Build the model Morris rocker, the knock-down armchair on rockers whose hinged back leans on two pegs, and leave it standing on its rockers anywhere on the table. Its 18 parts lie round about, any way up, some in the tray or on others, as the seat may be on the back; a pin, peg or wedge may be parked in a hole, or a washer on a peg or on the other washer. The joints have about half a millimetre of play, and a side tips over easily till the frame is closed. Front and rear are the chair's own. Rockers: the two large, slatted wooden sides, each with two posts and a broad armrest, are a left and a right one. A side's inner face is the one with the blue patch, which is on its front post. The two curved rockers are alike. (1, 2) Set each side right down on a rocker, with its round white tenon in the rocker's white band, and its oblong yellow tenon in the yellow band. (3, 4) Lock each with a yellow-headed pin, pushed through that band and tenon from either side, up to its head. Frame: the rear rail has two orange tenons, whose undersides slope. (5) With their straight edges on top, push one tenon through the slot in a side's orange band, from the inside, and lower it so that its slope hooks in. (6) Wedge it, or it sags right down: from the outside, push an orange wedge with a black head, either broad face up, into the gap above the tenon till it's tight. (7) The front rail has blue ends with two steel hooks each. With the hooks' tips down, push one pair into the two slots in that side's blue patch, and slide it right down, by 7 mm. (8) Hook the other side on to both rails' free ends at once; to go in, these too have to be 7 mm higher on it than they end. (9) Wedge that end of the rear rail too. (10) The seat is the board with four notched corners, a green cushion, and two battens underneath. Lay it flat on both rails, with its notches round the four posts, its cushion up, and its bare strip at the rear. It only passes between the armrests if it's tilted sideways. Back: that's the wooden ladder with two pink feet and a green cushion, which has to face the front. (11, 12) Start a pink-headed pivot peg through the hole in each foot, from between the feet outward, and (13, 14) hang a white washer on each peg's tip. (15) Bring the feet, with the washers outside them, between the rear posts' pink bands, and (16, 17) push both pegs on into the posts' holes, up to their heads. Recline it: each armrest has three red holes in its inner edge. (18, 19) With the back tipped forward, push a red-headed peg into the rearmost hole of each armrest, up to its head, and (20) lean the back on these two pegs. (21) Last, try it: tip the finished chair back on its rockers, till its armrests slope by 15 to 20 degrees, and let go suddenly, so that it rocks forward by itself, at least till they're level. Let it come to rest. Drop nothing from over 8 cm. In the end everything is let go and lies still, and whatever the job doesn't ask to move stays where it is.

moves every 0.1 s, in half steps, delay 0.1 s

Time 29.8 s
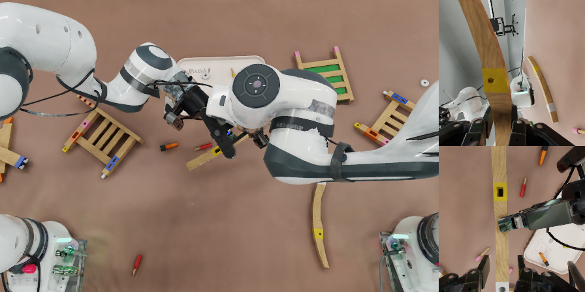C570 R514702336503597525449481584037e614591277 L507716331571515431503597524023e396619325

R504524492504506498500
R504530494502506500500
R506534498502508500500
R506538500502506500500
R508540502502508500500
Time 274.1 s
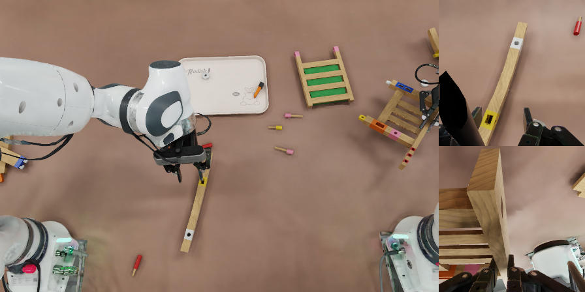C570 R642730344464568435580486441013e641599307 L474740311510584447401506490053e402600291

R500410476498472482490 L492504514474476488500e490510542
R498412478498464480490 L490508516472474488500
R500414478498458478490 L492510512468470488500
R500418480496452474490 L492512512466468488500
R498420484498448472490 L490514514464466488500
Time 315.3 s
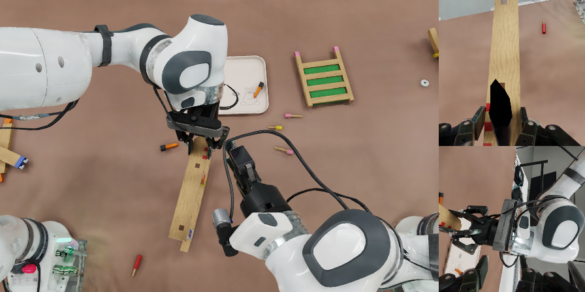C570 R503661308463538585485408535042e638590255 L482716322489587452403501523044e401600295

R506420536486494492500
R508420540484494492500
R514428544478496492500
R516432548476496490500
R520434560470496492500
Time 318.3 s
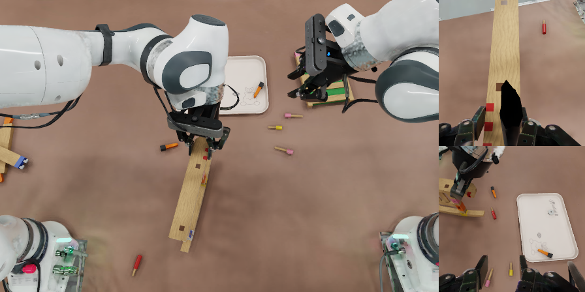C570 R540686354448585508505493600042e662594278 L482716321489587452403501523044e400601296

R514538512504494520500
R512540512504494520500
R514552516504494522500
R510536514504494520500e538526550
R508540514506494520500
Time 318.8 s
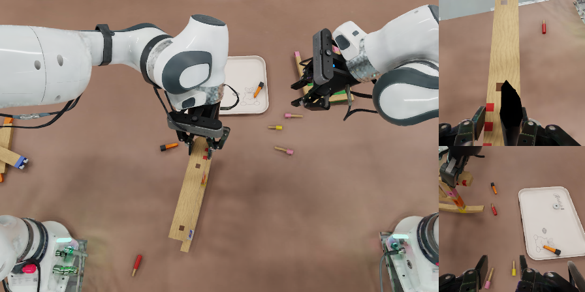C570 R544700355443582505506498600042e663596286 L482716321489587452403501523044e400601296

R506542516506496520500
R508550516506496522500
R504532514506494520500
R500536514506494520500
R498540516506496520500
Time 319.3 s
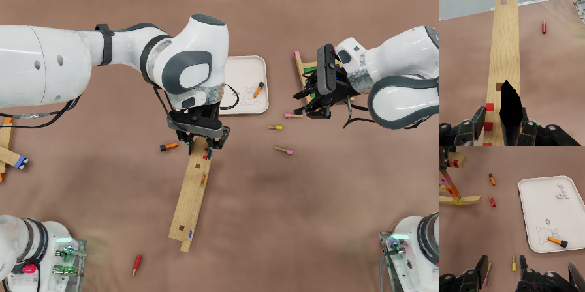C570 R548714355440580504506500600042e664600297 L482716322489587452403501523044e400601297

R498552518506496522500
R494536516508496520500
R492540514508496520500
R490544518508496520500
R494558522508498518500
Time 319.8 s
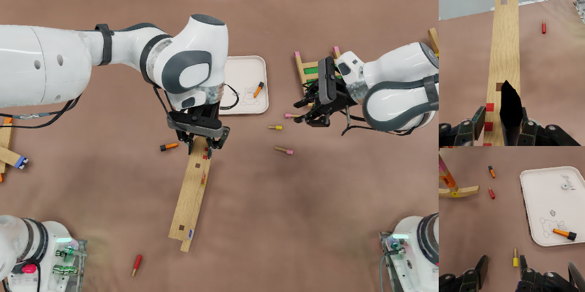C570 R550727355437578502506502600042e665607309 L482716322489587452403501523044e400601297

R490542522508498518500
R488542524510498518500
R486538528510498518500
R488540534512498516500
R486534538512498516500
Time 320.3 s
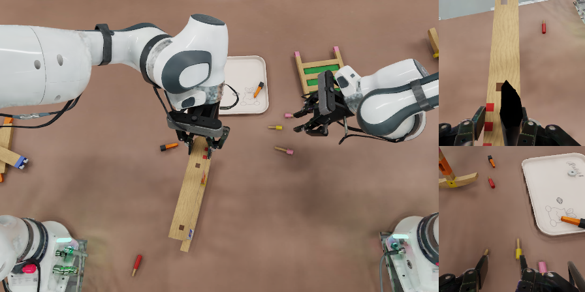C570 R552740353435576500506505600042e667615319 L482716322489587452403501523044e400601297

R484522542514498516500
R482514544514498514500
R484508546516498514500
R486504546516498512500
R486504546516498512500
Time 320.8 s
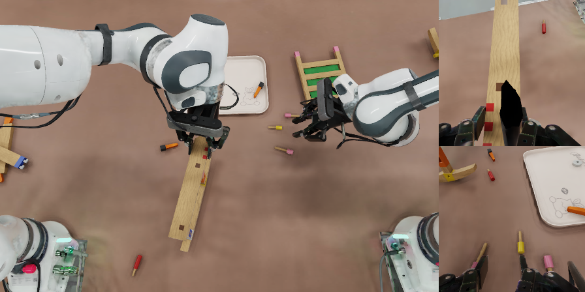C570 R552747353433574499506507600042e668622325 L482716322489587452403501523044e400601297

R486502546516498512500 Le496502508
R486502546518498512500 Le496502508
R486502546518498512500
R486498546518498510500
R484494546518498510500
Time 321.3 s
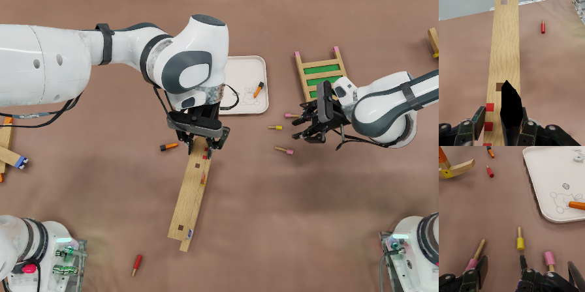C570 R553751353433574499506508599042e669626328 L482716322489587452403501524044e400601297

R484488546518498510500
R486486546518498510500
R488484546518498510500
R488484546518498510500
R490488538514498508500
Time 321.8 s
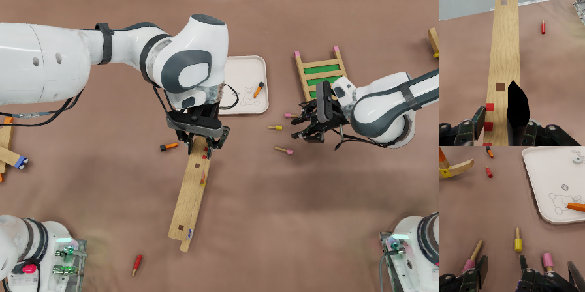C570 R552750355432573501506504600042e669628329 L482716322489587452403500523044e400601298

R492492526508500506500
R496494512504500504500
R498496504
hold
R504498498
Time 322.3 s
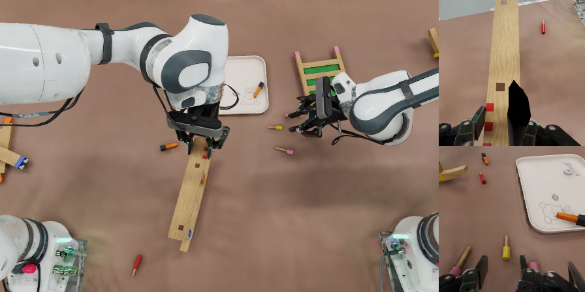C570 R550750359429570504505500600042e671631330 L482716322489587452403500523044e400601298

R506498498
R506498498
R506498498
R506498498
R504498496
R504498496
R502498494
R502498494
R502498494
R502498494
R504498494
R504500496
R504500496
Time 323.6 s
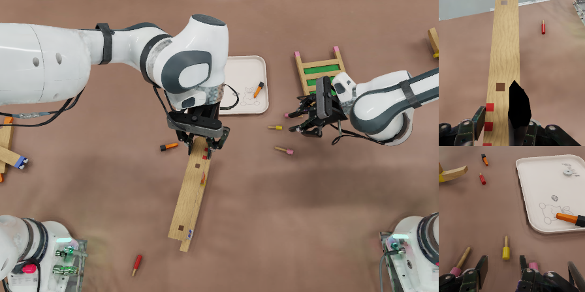C570 R550749359429570504506500600042e671631330 L482716322489587452403500523044e400601298

R504502498
R504500500
hold
hold
hold
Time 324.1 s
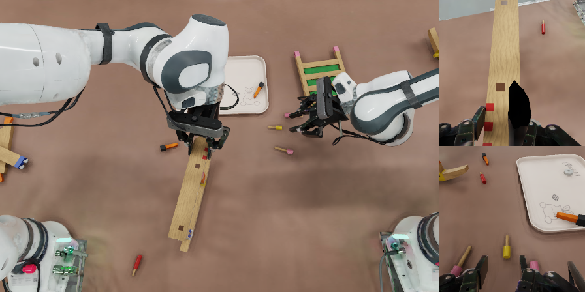C570 R551749359429571504505500600042e671630330 L482716322489587452403500523044e400601298

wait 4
R494506500
R490510500500504500500
R484516500
R478524500
R472530502
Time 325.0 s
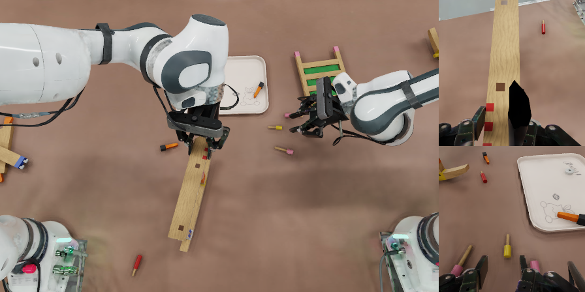C570 R550749358430571503505500600042e670630330 L482716322489587452403500523044e400601298

R468534506
R466534510
R464534514500506502500
R468530518500506504500
R466530520500506504500
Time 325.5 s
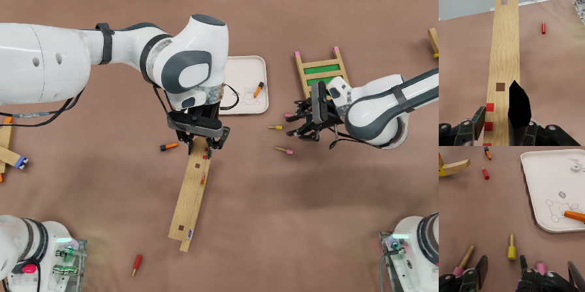C570 R548752357431573503504499600042e666630333 L482716322489587452403500523044e400601298

R466530520498506506500
R468530518498506506500
R468530518498506506500
R468530516498506506500
R470528516500506506500
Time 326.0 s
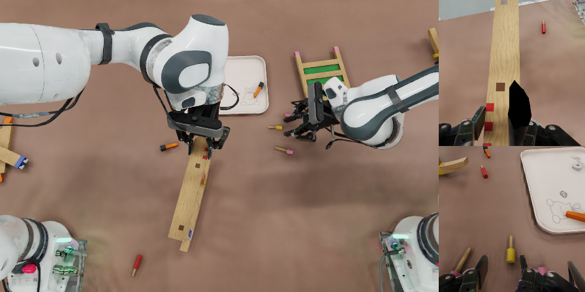C570 R547754357431573503504500600042e664632334 L482716322489587452403501523044e400601298

R470526516500506506500
R472524516500506506500
R476524516500506506500
R478524516500506504500
R478522514500506504500
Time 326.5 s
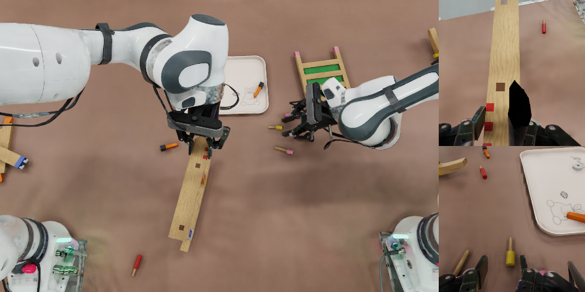C570 R546755357431572503505500600042e663633336 L482716322489587452403501523044e400601298

R478522514500506504500
R478520510498504504500
R480516504498502504500
R488512500
R496504498
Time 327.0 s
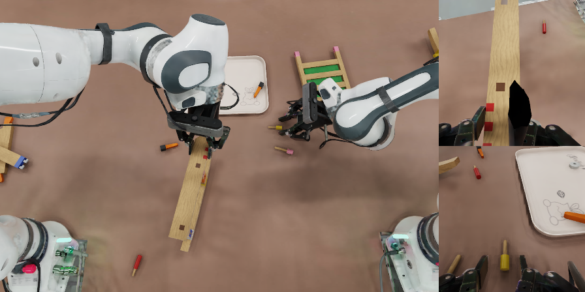C570 R543757359430572505507500600042e662637338 L482716322489587452403501523044e400601298

hold
R506496498
R506494500
R506494500
R506494500
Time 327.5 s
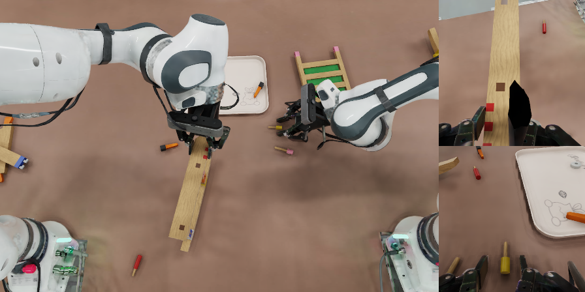C570 R542758359430571505507500600042e662639339 L482716322489587452403501523044e400601298

R506494500
R506494500
R506494498
R504494498
R502496496
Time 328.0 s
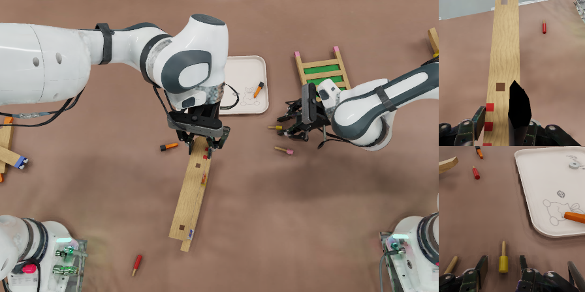C570 R543758360430571505507500600042e662639339 L482716322489587452403501523044e400601298

R502498494
R504498492
R504500492
R504500492
R504500494
R504500496498500498460
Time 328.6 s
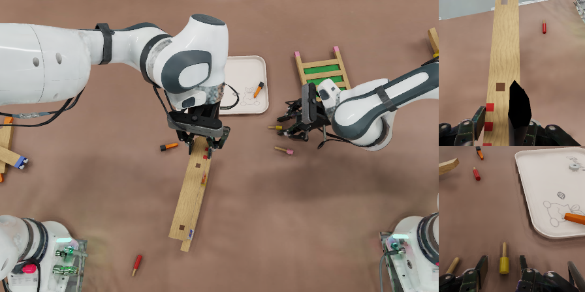C570 R542758359430571505507500600042e662639339 L482716322489587452403501523044e400601298

R504500498500500500460
R502500500500500500460
R500500500498500500472
R500500500498500500487
R498500500500500500489
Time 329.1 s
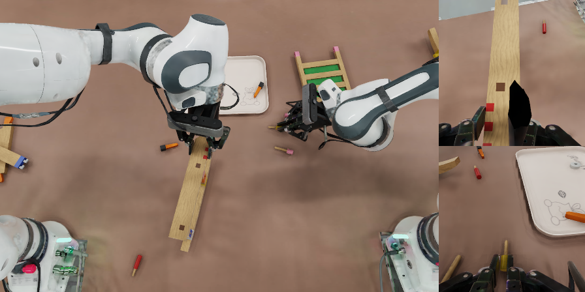C570 R543758359430571505507500600011e662638338 L482716322489587452403501523044e400601298

R498500502500502500489
R498500502500502500489
hold
hold
hold
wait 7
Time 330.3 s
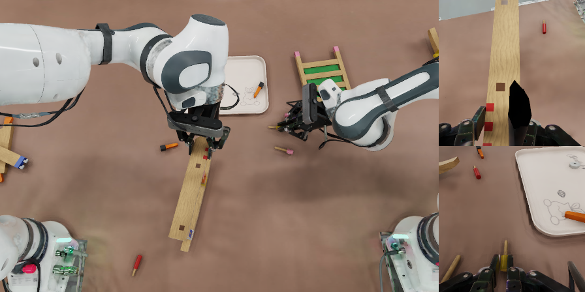C570 R543757359430571505507500600011e662638338 L482716322489587452403501523044e400601297

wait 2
R498496498
R498492498
R500484498
R502476498
R506458498
R510444498
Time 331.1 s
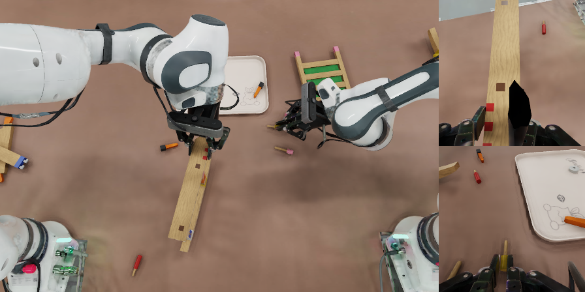C570 R541755359429571505508500600011e662635337 L482716321489587451403501523044e400601297

R518418490494502496490
R524400482490502492490
R532382468486504488490
R538376458482506482490
R540376446480510476490
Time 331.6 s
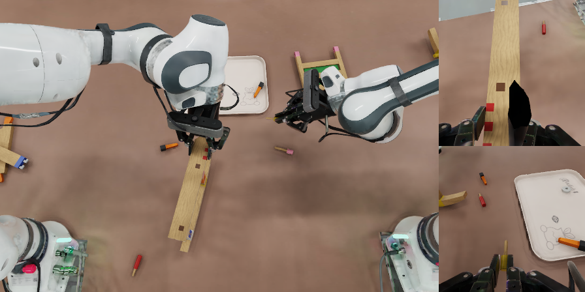C570 R539734357428570504511506599011e663620324 L482716321489587451403501523044e400601297

R542384440478512470490
R530408430478514464490
R518428424478516458490
R500466424478518458490e433424370
R484494426480518462490e427448414
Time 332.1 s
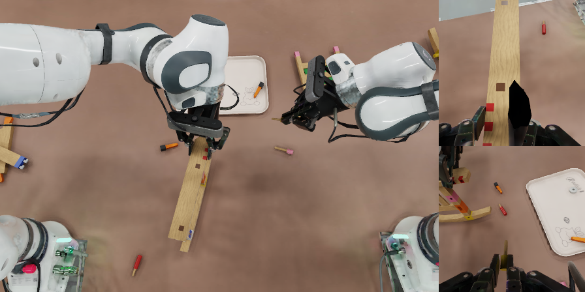C570 R539713342441581499522517596011e658598297 L482716321489587451403501523044e400601297

R480506442484516468490
R476520452484512476490
R474528458484512480490
R468530462482512484490
R458534454476514490490
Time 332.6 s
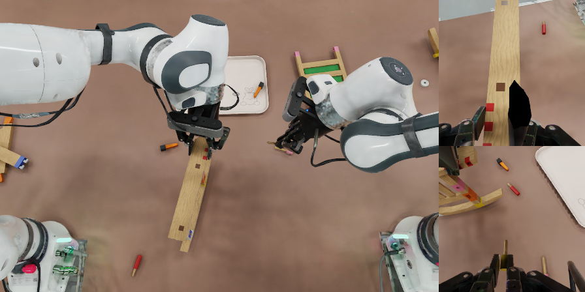C570 R535719328455589494535524590011e645592288 L482716321489587451403501523044e400601297

R452536450472512494490
R452540452472512496490
R454542456472508500490
R456542456472504504490
R456540458474500508490
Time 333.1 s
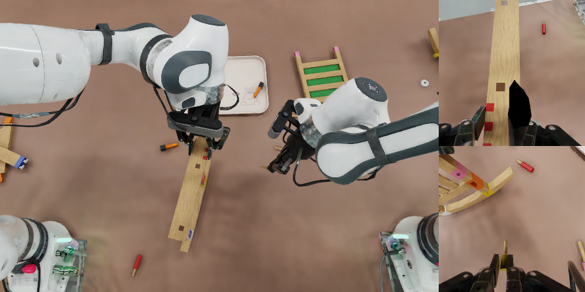C570 R530730313458589481546539580011e633593293 L482716321489587451403501523044e400601297

R446540462478496514490e465540600
R436542462480494522490e485568648
R436534466482494526490
R420536465486492538490
R408538473490492548490
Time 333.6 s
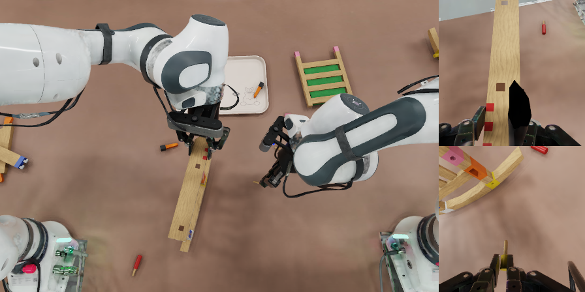C570 R525739307455586477543544579011e625601308 L482716321489587451403501523044e400601297

R392538491498494558490
R384538497500494562490
R382536505502496562490e551806718
R384534511502498560490e543802666
R410526511500500544490
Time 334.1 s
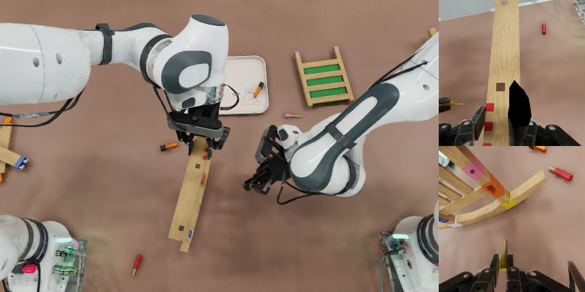C570 R511745307434572481527547584011e629630339 L482716321489587451403501523044e400601297

R424524514502498534490
R428518518506498530490
R434516522506498524490
R442520520504500518490
R448524516502500514490
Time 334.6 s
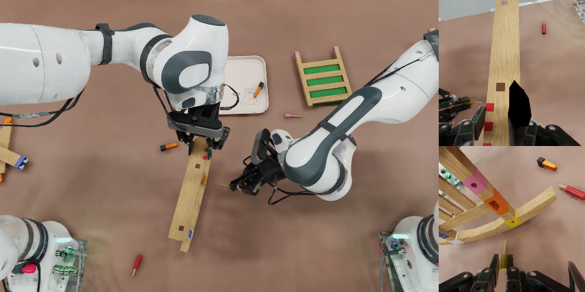C570 R503748309425564482520548586011e632657350 L482716321489587451403501523044e400601297

R454524512500500510490
R458518512500502508490
R462518514500504508490
R464516516500504506490
R468518514502504504490
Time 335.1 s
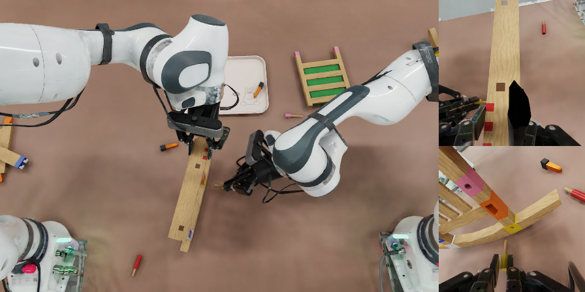C570 R499751309424561480518549585011e632668351 L482716321489587451403501523044e400601297

R470516516502504504490
R470516516500502506490
R474514514500502506490
R476512512500502506490
R480510512500502506490
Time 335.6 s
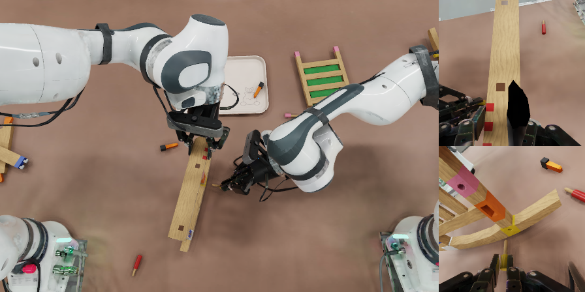C570 R497753309423561479517550585011e632673351 L482716321489587451403501523044e400601298

R482508510
R484506512
R484506510
R486506508
R490506504
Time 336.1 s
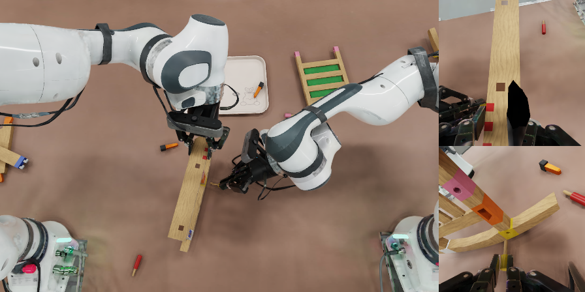C570 R496753311422560480516550585011e632675351 L482716321489587451403501523044e400601298

R494506500
R500504500
R504502502
R508500506
R510498510
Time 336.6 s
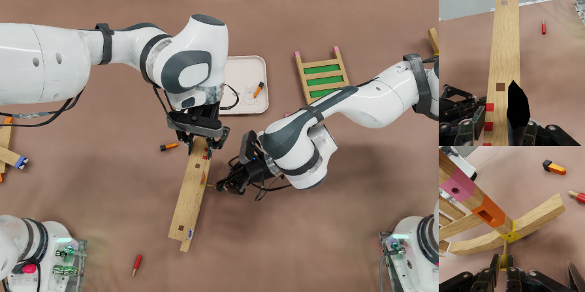C570 R494754309421558479515552584011e632680351 L482716321489587451403501523044e400601298

R510500512
R512500510
R512502508
R510502506
R510502504
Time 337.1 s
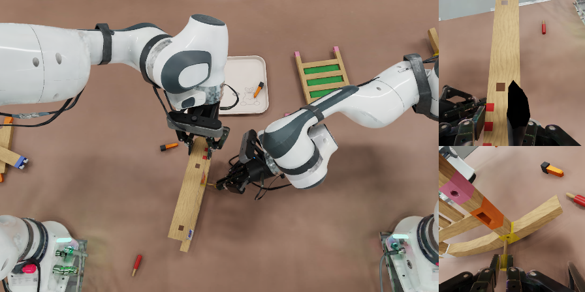C570 R494753311421558480516551584011e633680350 L482716321489587451403501523044e400601297

R508502502
R508502500
R508500498
R506500498
R506500498
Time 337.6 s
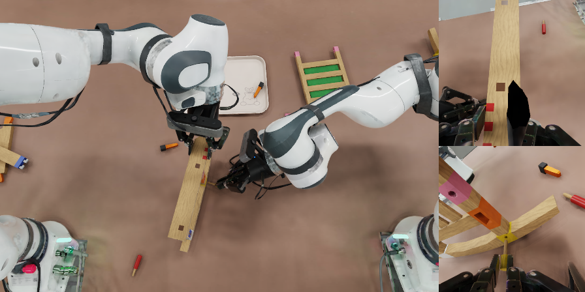C570 R494753311421558480516551585011e633680351 L482716321489587451403501523044e400601297

R504500498
hold
hold
hold
hold
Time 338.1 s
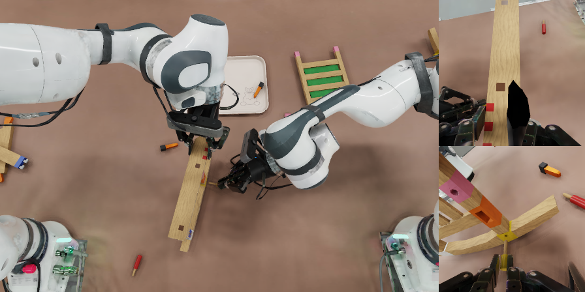C570 R495753311422559481516549586011e633679351 L482716322489587451403501523044e400601297

hold
R498500496
R498500496
R496498496
R496498496
R496498496
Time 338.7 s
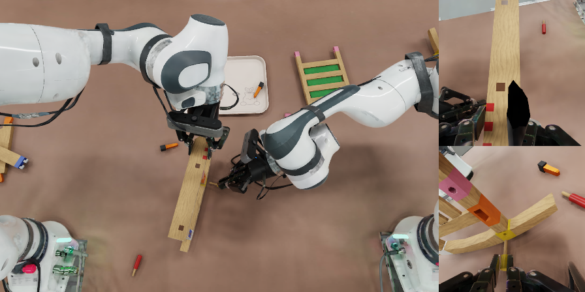C570 R495754311422559481517549585011e633679351 L482716322489587451403501523044e400601297

R498492502
R502488506500502502490
R506482514500504502490
R510474520500504504490e518454502
R514466528500506504490e522444502
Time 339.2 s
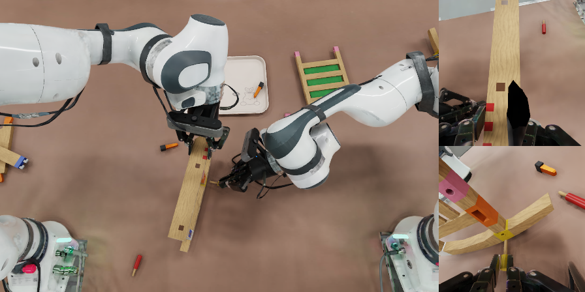C570 R496753313422560482519550584011e634677351 L482716322489587451403501523044e400601297

R514460528502504506490
R514458520502502508490
R510456514502500510490
R504454514500500512490e530452496
R502450518498500512490e532450496
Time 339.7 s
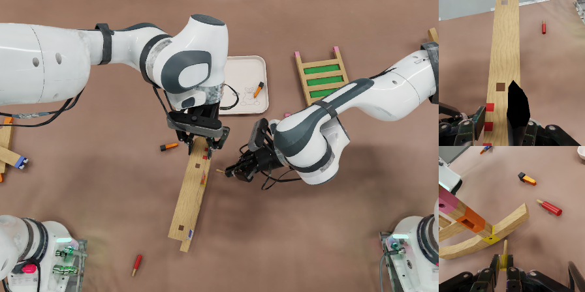C570 R501749321421561489525548584011e639670351 L482716322489587451403501523044e400601297

R506448522498502512490
R512446524498500512490
R512434534498504516490e554448488
R516424544498506518490e562448484
R520422548498506516490
